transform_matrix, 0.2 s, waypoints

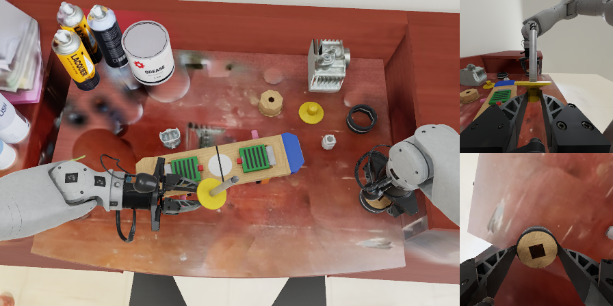R 392 -332 47, 0 0 -100, 87 49 0, 69. L 341 51 147, 5 -98 -21, -100 -6 1, 22. Camera 103 -12 972, 38 2 -93, 6 -100 0
right matrix: -0.494 0.869 0.000 0.392 0.869 0.494 -0.003 -0.332 -0.002 -0.001 -1.000 0.047; gripper: 0.069
left matrix: 0.021 -0.998 0.053 0.341 -0.208 -0.056 -0.976 0.051 0.978 0.009 -0.209 0.147; gripper: 0.022

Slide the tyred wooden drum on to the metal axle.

right matrix: -0.511 0.860 0.010 0.396 0.860 0.511 0.016 -0.320 0.009 0.017 -1.000 0.058; gripper: 0.028
left matrix: 0.022 -0.998 0.052 0.341 -0.208 -0.056 -0.977 0.051 0.978 0.010 -0.209 0.147; gripper: 0.000
